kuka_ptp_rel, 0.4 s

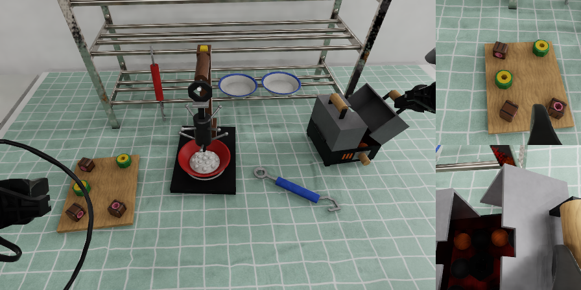R joints -25 110 -79 52 42 -61, 479 -400 147, 68 24 -69, 12 -97 -22, 20. L joints -1 36 -32 -2 35 -1, 228 290 215, 79 -1 -61, -1 -100 0, 34. Camera 0 29 528, 69 -2 -72, -3 -100 -1

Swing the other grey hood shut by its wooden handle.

R: PTP_REL {A1 6.65, A2 -4.35, A3 4.30, A4 -7.43, A5 -7.83, A6 6.02}
R: GRIP(17.1)
L: GRIP(35.2)
